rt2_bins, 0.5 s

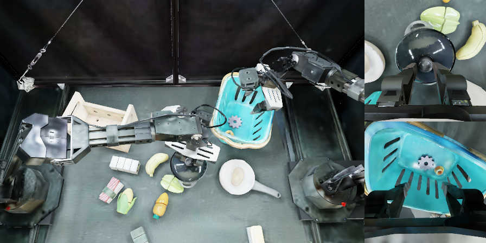R 258 -244 139, -3 36 -93, -99 -10 0, 61. L 78 -42 93, -1 0 -100, 35 94 0, 26. Camera -160 -5 850, 44 -2 -90, -1 -100 1

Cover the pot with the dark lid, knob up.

0 128 128 128 128 128 128 2 128 128 127 128 128 128 255
